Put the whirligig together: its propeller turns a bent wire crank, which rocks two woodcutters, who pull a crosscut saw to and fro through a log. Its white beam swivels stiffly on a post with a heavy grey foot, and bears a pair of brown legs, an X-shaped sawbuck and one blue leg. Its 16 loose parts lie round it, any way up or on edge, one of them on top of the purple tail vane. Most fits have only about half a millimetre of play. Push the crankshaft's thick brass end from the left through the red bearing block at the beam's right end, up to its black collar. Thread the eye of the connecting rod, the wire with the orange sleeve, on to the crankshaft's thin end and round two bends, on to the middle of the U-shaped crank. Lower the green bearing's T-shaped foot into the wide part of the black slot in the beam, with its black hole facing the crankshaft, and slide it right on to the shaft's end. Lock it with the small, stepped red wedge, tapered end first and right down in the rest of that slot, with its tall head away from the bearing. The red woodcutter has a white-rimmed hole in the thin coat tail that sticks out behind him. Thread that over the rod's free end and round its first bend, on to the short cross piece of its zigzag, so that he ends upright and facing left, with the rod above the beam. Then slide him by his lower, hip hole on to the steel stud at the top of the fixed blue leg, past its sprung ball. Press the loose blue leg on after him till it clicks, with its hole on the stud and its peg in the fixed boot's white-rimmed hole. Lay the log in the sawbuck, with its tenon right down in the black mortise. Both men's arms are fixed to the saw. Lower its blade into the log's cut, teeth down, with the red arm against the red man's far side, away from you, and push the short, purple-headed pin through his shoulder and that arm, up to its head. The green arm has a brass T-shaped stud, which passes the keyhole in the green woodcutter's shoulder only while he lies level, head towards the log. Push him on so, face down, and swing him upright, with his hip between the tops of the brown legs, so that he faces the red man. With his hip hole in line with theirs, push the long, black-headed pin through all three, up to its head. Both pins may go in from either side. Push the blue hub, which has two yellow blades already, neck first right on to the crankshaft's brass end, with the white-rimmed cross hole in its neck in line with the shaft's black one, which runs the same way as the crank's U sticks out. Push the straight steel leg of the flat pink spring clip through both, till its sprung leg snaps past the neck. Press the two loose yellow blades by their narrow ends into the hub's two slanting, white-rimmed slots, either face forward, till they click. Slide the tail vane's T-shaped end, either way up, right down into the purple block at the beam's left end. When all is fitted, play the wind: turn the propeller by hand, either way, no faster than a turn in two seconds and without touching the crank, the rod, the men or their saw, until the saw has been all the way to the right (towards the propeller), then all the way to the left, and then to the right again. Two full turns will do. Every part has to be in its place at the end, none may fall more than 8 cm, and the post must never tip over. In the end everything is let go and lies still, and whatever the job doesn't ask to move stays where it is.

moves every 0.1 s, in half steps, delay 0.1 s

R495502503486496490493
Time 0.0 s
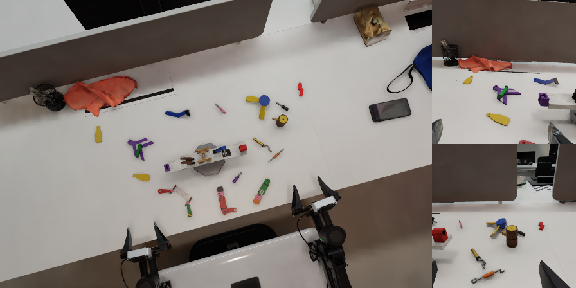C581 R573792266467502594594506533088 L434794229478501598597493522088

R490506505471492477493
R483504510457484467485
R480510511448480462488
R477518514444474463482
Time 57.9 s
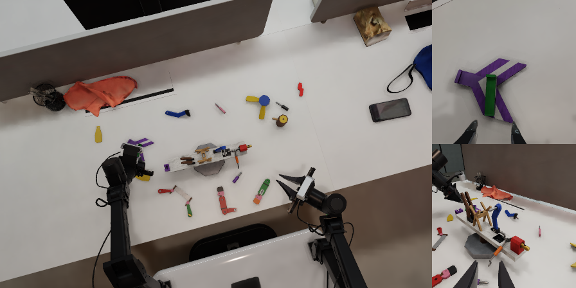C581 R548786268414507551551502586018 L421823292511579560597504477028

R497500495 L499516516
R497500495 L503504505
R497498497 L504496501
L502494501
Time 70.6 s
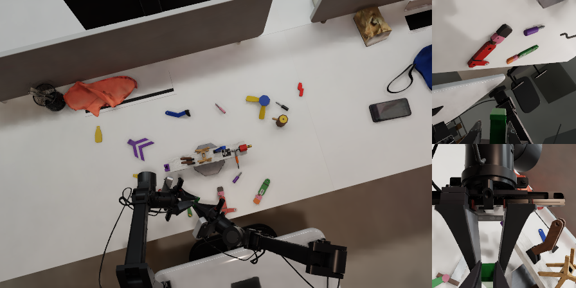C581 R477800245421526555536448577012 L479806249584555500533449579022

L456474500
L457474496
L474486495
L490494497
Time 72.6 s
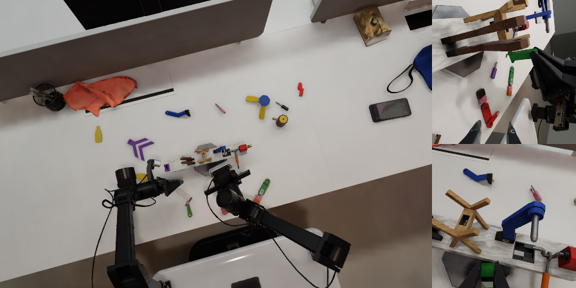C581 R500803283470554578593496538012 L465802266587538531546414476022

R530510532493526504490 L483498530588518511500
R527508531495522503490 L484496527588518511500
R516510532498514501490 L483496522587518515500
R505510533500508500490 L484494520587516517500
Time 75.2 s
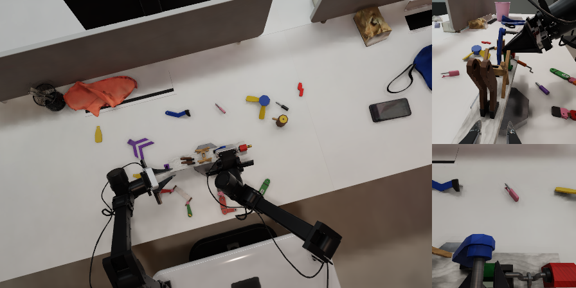C581 R503806294480556581597501524012 L459804273590514542542498409022

hold
R500502500504500501490
R500502500504500501490
R500502500504500501490
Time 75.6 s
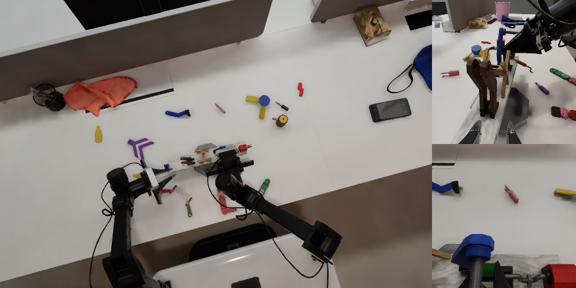C581 R503807294480554582597500524012 L459804273590514542542498409022

hold
R500502500504502501490
hold
R500502500504500501490
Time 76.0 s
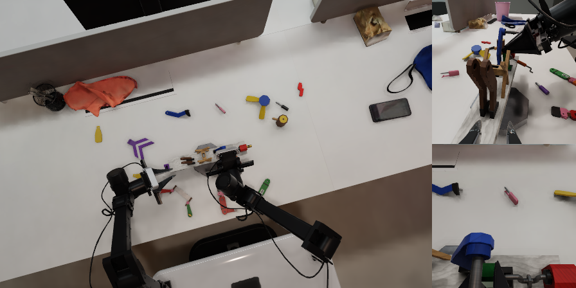C581 R503806294480552583597501523012 L459804273590514542542498409022

R500504500504500501490
hold
R500500500504500501490
hold
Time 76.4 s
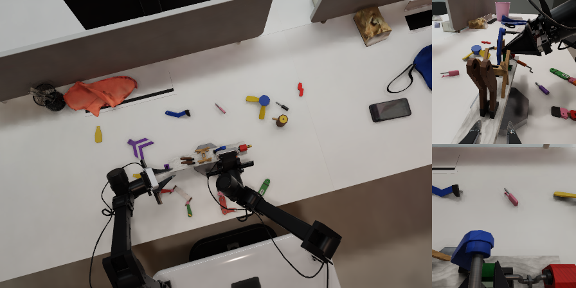C581 R503807294479551584597501523012 L459804273590514542542498409022

hold
hold
hold
hold
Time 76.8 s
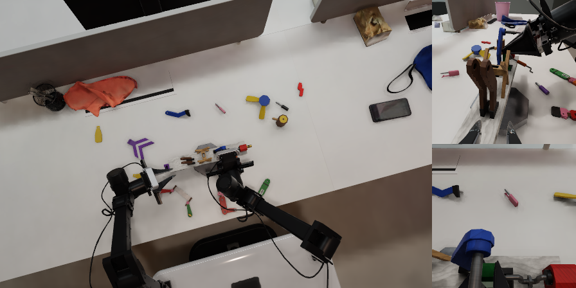C581 R503807294479550584597501524012 L459804273590514542542498409022

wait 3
R500502500
hold
hold
R500504500
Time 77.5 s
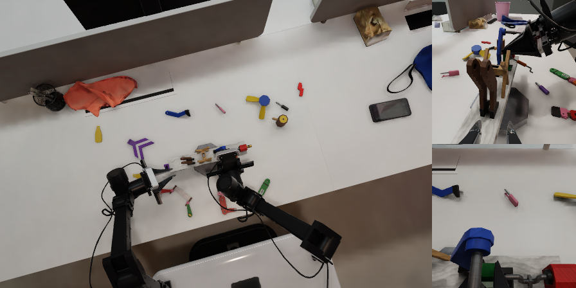C581 R503807294479550584597501524012 L459804273590514542542498409022

hold
hold
R500504500
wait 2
R500504500
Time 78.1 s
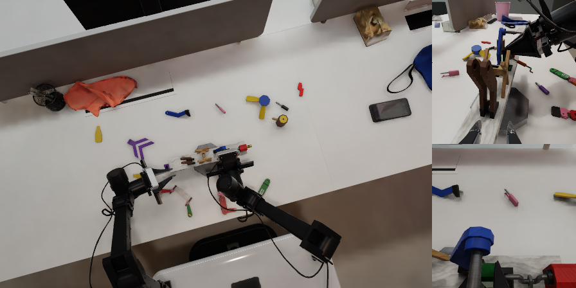C581 R503807294479550584597501524012 L459804273590514542542498409022

R500504500
R500504500
hold
R500504500
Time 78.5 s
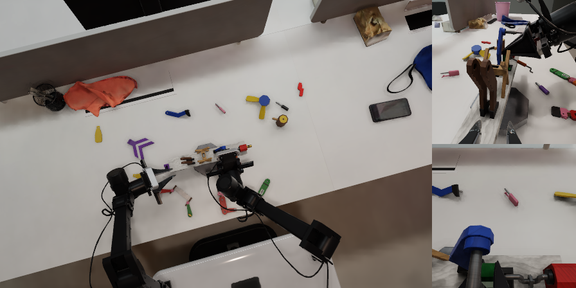C581 R503808294479550584597501523012 L459804273590514542542498409022

R500504500
hold
R500504500
hold
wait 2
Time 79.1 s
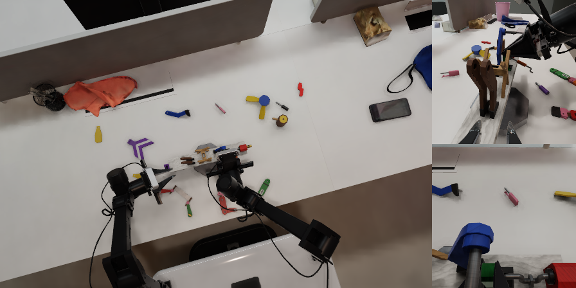C581 R503808294479550584597501523012 L459804273590514542542498409022

hold
R500502500
R500504500
R498506499
R498508499
R498504499
hold
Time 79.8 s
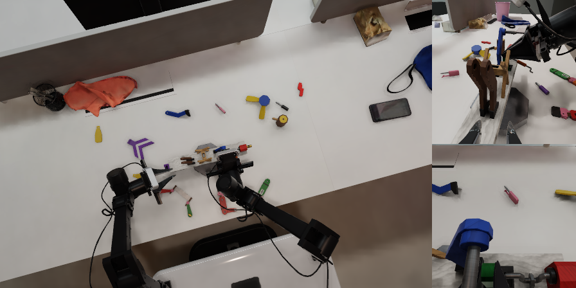C581 R503810294479550584597501523012 L459804273590514542542498409022

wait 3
R499500502
R499498502
R500498500
R502498501
R502498499
hold
R503498497
R505500497
R505500497
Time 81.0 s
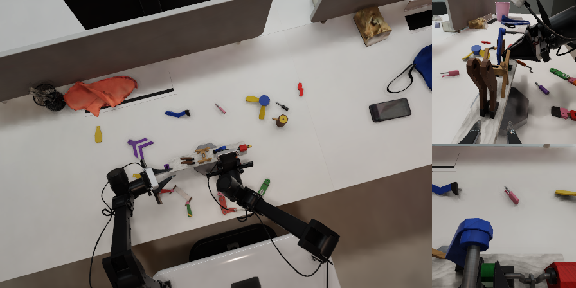C581 R503810294479550584597501524012 L459804273590514542542498409022

R504502499
R504502499
R504502499
R506502502
R506502502
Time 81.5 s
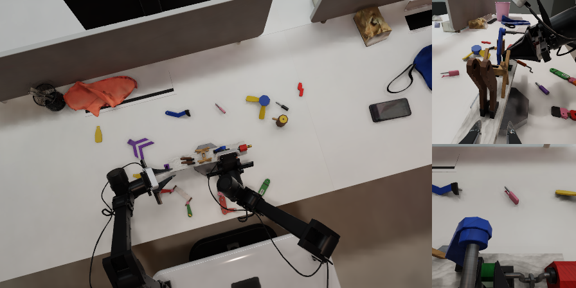C581 R503810294479549584597501524012 L459804273590514542542498409022

R506502502
R506500502
R505500504
R504500501
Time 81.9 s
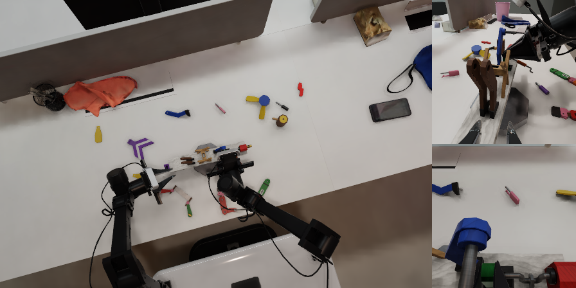C581 R503810294478550584597502524012 L459804273590514542542498409022

R504498501
R504500499
R504500499
R504500499
R504500501
R504500501
R504500501
R504500501
R504500501
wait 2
R500500500
R499500498
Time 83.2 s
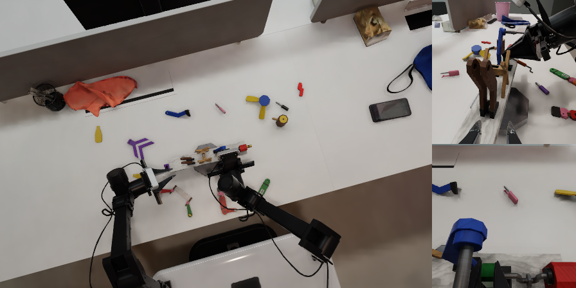C581 R504810295479550584597501524012 L459804273590514542542498409022

R495502496
R491502495
R491500495
R491502495
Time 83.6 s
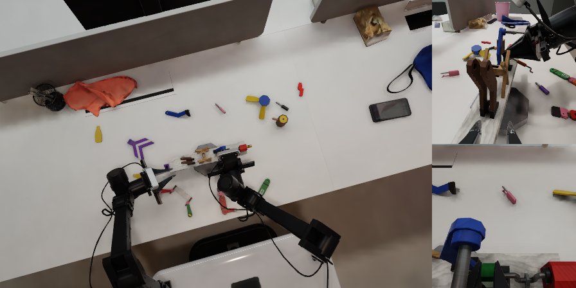C581 R504810295480550584597500523012 L459804273590514542542498409022

R491502495
R491500495
R491500495
R493500496
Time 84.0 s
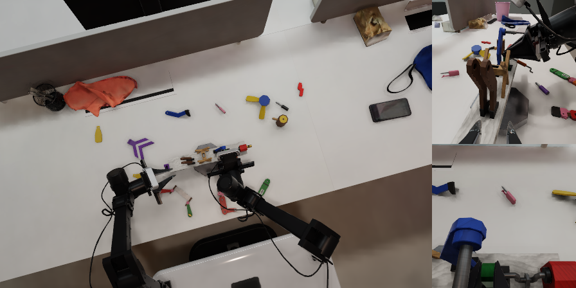C581 R504810295481550585597499523012 L459804273590514542542498409022

R493502496
R492502498
R492500498
R492500498
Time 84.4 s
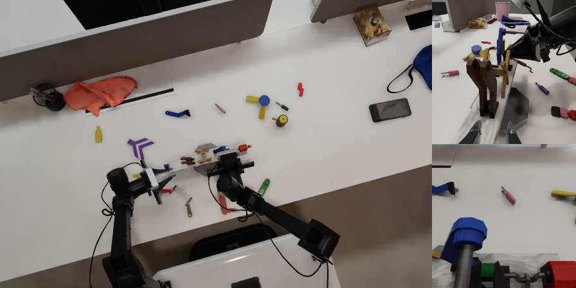C581 R504810295481549585597499523012 L459804273590514542542498409022

R494500498
R494500498
R496500499
R496500499
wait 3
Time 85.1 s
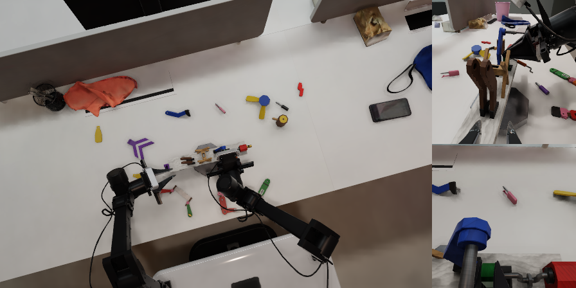C581 R504810294480550585597500523012 L459804273590514542542498409022

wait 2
R499500502
hold
R502498501
R504498501
R504498499
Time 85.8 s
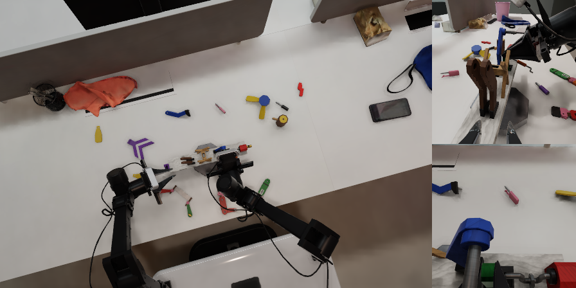C581 R503810294479550584597500524012 L459804273590514542542498409022

R504498499
R506498500
R507498498
R507500498
R506502500
R508502500
R508502502
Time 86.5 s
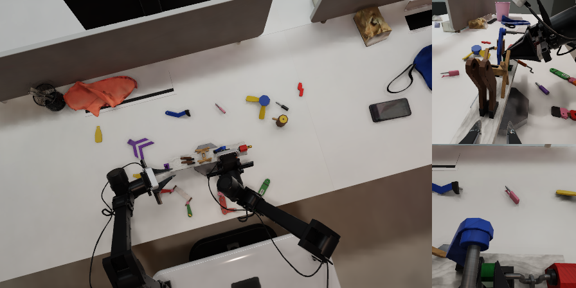C581 R503810294478550584597501524012 L459804273590514542542498409022

R508502502
R508502502
R509502505
R509500505
R509500505
R509500505
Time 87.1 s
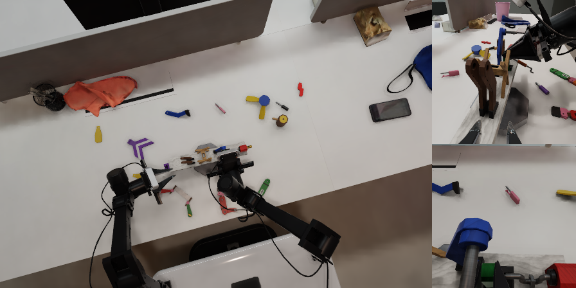C581 R503810294478550584597501525012 L459804273590514542542498409022

R509498505
R510498503
R510500503
R508500502
R508500502
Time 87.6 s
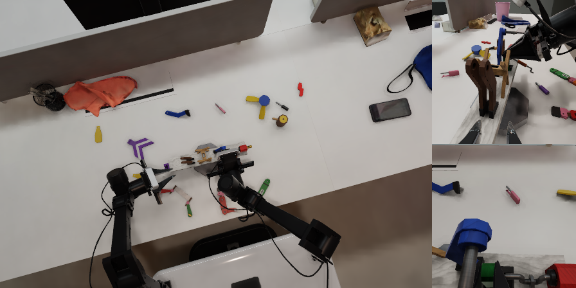C581 R504809294478550584597502525012 L459804273590514542542498409022

R508500502
R508500502
R506500502
hold
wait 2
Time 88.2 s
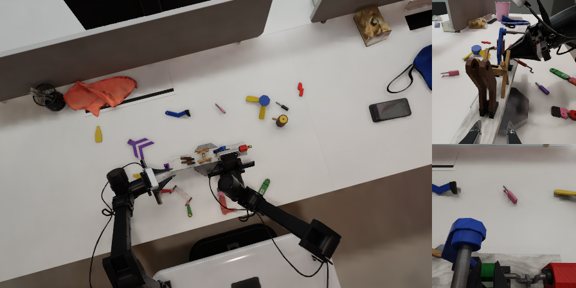C581 R504810294479550584597501524012 L459804273590514542542498409022

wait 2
R501500498501502498490
R501500498501504498490
R502500499
hold
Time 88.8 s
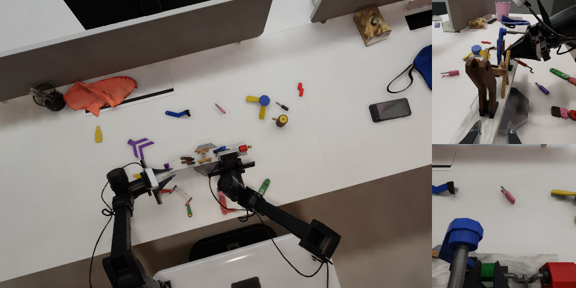C581 R505809294481550585597500522012 L459804273590514542542498409022

R502502499
R502504501
R504502501
R503502503
R503502503
R505500504
R505500504
R506498502
R504498501
R504498501
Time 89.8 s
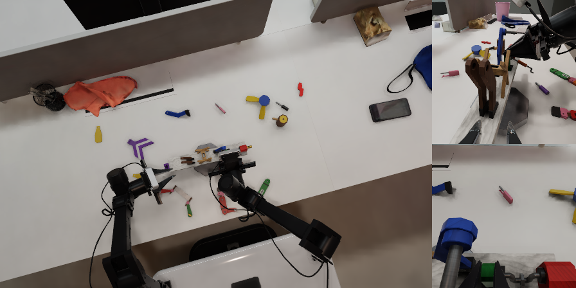C581 R506810295482550585598499522012 L459804273590514542542498409022

R504498501
R504498499
hold
R502500499
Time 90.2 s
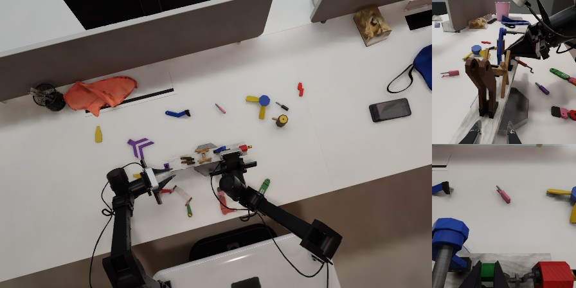C581 R507810295482550585598499521012 L459804273590514542542498409022

hold
R502502499
R502502501
hold
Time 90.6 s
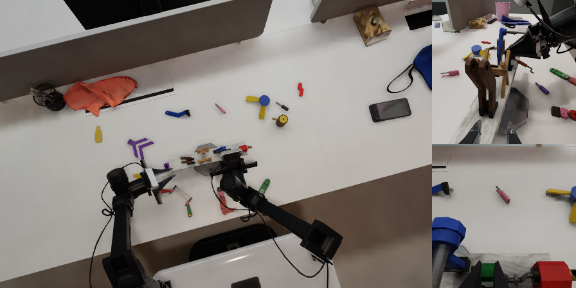C581 R507810295482550585598500521012 L459804273590514542542498409022

hold
R499500502
hold
hold
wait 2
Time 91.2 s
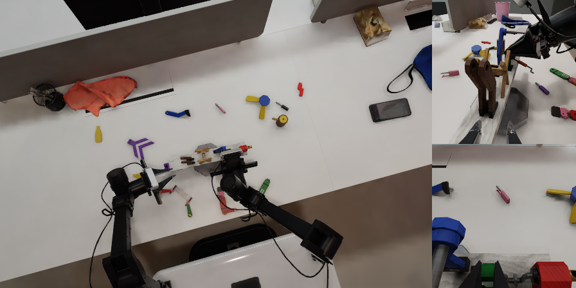C581 R507810295481550585598500522012 L459804273590514542542498409022

R498500499499500502514
R498500499499500502512
R500500500499500502510
R496494501
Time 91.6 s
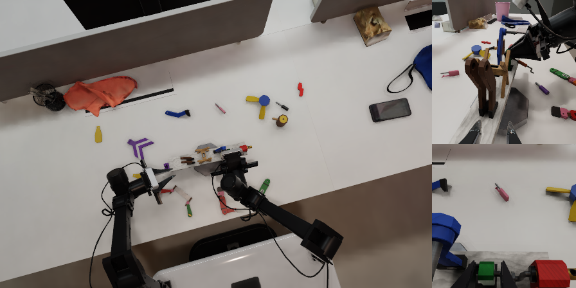C581 R508810295482551584598499522022 L459804273590514542542498409022

R496494501
R495492503
R498488491
R501484482
R504486480
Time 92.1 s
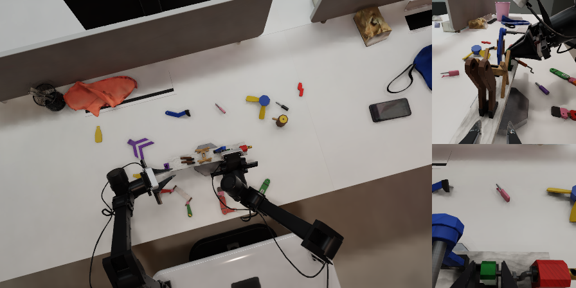C581 R507809293480550584597500523022 L459804273590514542542498409022

R509492484
R510494486
R508492486
R508492486
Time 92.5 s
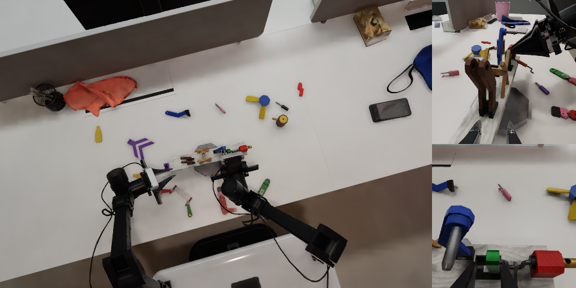C581 R508807291480550584597500523022 L459804273590514542542498409022

R508494486
R508494486
R507496491
R505500495
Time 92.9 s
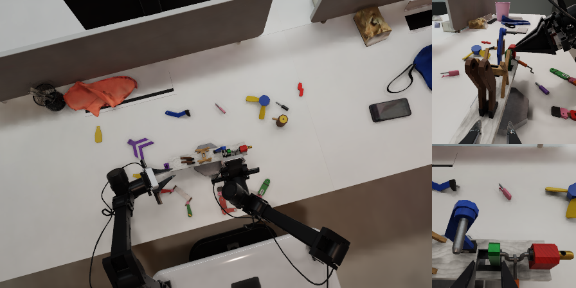C581 R508806288480550584597500523022 L459804273590514542542498409022

R506502500
R506500500
R504500499
R504500499
hold
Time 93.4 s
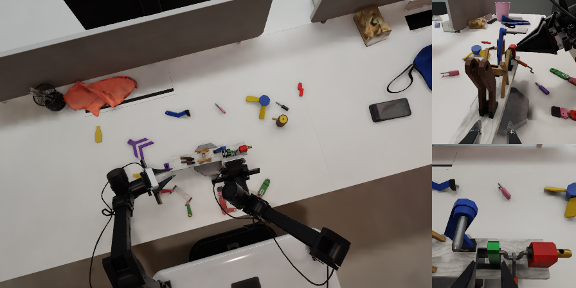C581 R509806288481550584597500523022 L459804273590514542542498409022

hold
hold
hold
R505482483
R508462465
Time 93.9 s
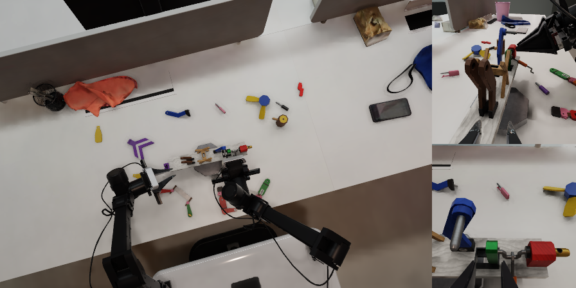C581 R509805287481550584598499522022 L459804273590514542542498409022

R521434441
R534420426
R548440476492508491500
R559470534485514485500
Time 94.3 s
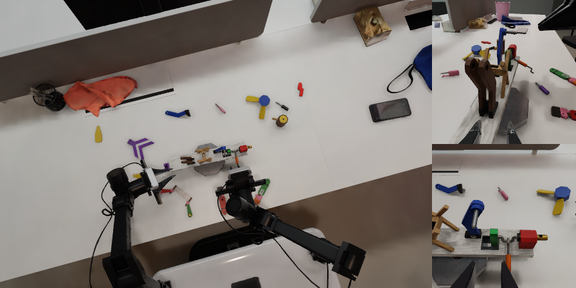C581 R513790277481550585598500522022 L459804273590514542542498409022

R570508591478520483500
R568528613473518486500
R571538616472516488500
R574536611474514490500
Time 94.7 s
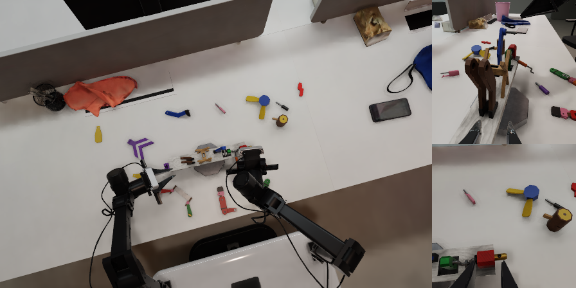C581 R528792298499562578600495506022 L459804273590514542542498409022

R585534603474514495505
R594536600473514499505
R603536590475512501500
R609538583476512504500
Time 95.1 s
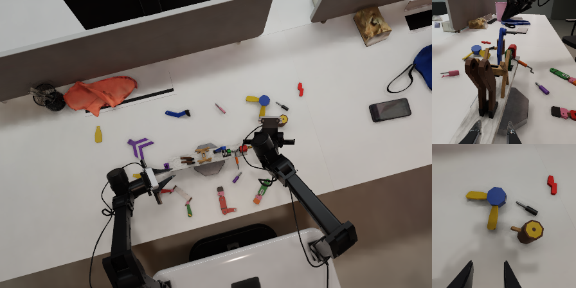C581 R547798317509573568600493494027 L459804273590514542542498409022

R614536574476512505500
R618534567477512508500
R623534556479512509500
R627536549480512511500
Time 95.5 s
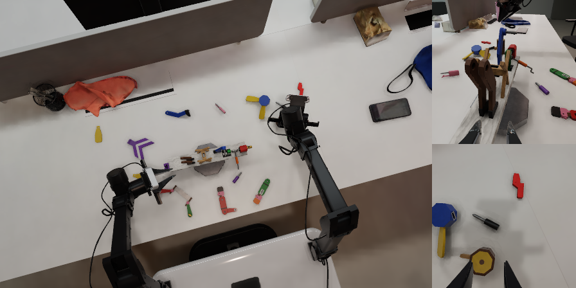C581 R571803331513582556599496484027 L459804273590514542542498409022

R599552560485510510500
R570566574488508511500
R513584579491502508500
R479588575495498505500
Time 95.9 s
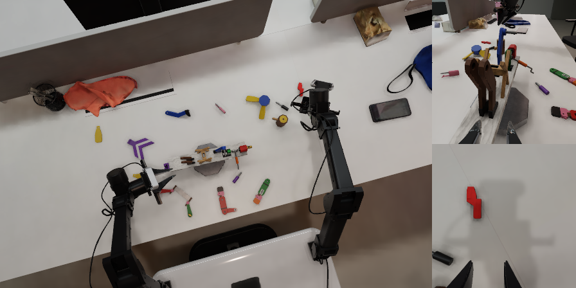C581 R587815345513586549597499475027 L459804273590514542542498409022

R467572557
R474552538
R490522522
R499506512
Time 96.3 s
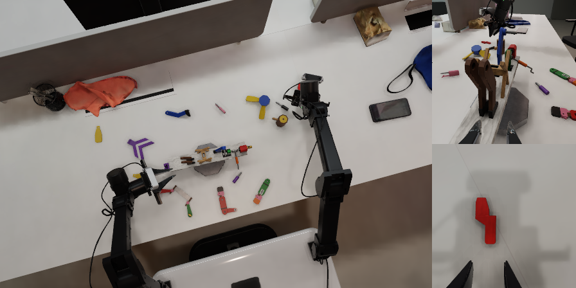C581 R582826352512587548597499478027 L459804273590514542542498409022

R500500506
R501500504
R501502504
R501502504
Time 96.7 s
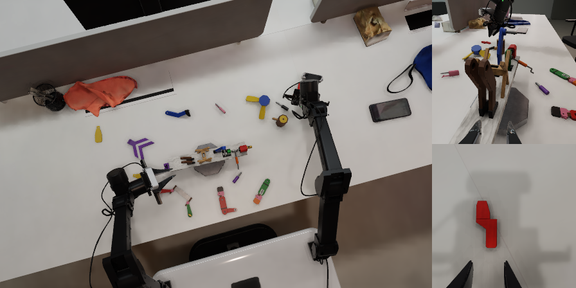C581 R582825353512587548597499478027 L459804273590514542542498409022

hold
hold
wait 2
R500512506
R501526513
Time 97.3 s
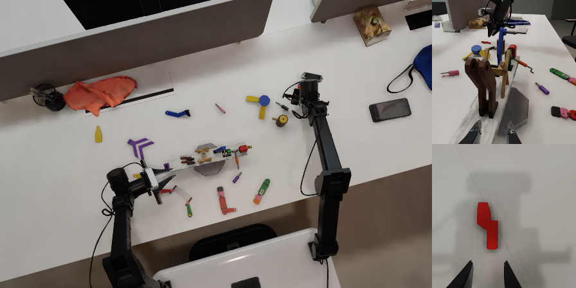C581 R582826353512587548597499478027 L459804273590514542542498409022

R502530513
R502524513
R502516513
R502514513
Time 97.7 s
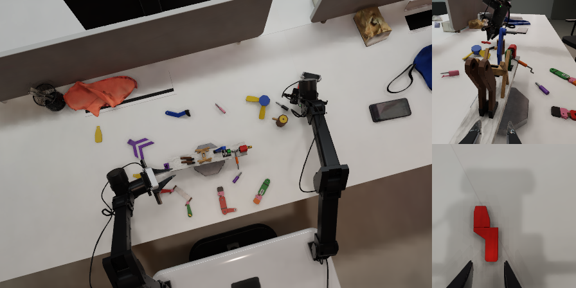C581 R583831356512587548597500477027 L459804273590514542542498409022

R502510507
R500510506
R500510506
R500510506
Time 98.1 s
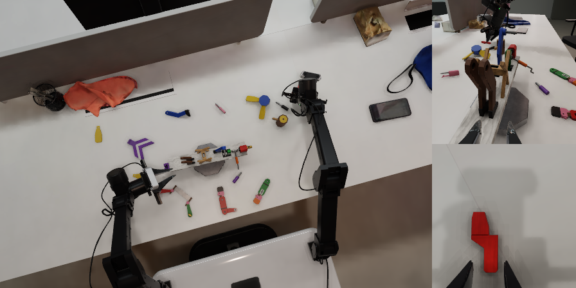C581 R583833357511587548597500477027 L459804273590514542542498409022

R502510507
R502510509
R503508505
R501506502
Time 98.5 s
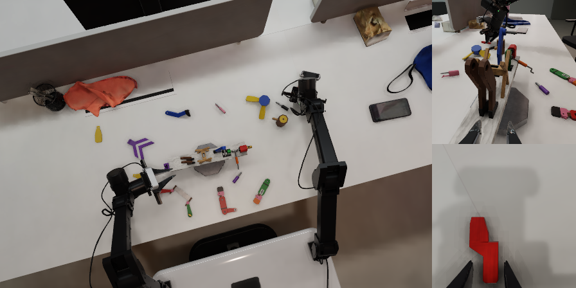C581 R583836358511587548597500477027 L459804273590514542542498409022

hold
hold
hold
hold
R500498500500500500473
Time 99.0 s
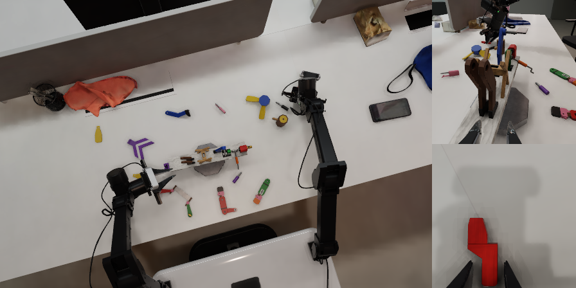C581 R583836358511587548597500477027 L459804273590514542542498409022

R500498500500500500473
R500500500500500500485
R498500499500500500488
R500500500500500500488
